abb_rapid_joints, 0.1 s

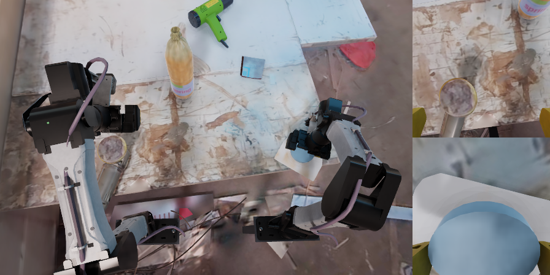R joints -18 93 56 -52 1 0, 259 -315 38, 2 -1 -100, -31 -95 0, 81. L joints 12 76 97 -83 6 12, 274 273 301, 47 0 -88, -2 -100 -1, 94. Camera -5 49 868, 36 -2 -93, -2 -100 1
T_ROB_R: MoveAbsJ [-18.4,93.1,56.3,-52.1,0.6,0.0], vmax, fine, tool0;
T_ROB_R: g_MoveTo 80.5;
T_ROB_L: MoveAbsJ [12.3,76.4,97.0,-83.3,6.0,12.1], vmax, fine, tool0;
T_ROB_L: g_MoveTo 94.0;

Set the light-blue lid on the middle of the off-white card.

T_ROB_R: MoveAbsJ [-19.6,94.1,52.6,-49.6,0.4,-0.8], vmax, fine, tool0;
T_ROB_R: g_MoveTo 69.7;
